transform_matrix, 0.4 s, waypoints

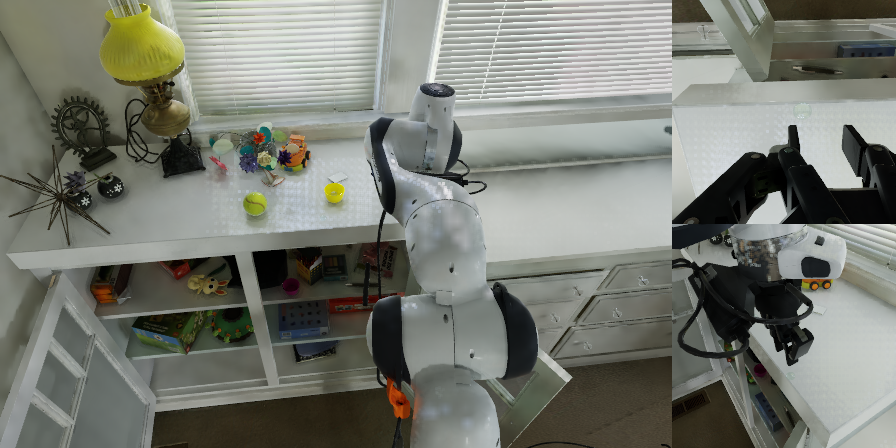R 637 -308 68, 14 -4 -99, 32 95 1, 37. Camera -16 192 793, 64 -29 -71, -41 -91 1
matrix: -0.936 0.324 0.138 0.637 0.322 0.946 -0.036 -0.308 -0.142 0.011 -0.990 0.068; gripper: 0.037

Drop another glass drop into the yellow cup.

matrix: -0.945 0.299 0.133 0.638 0.296 0.954 -0.039 -0.316 -0.139 0.003 -0.990 0.010
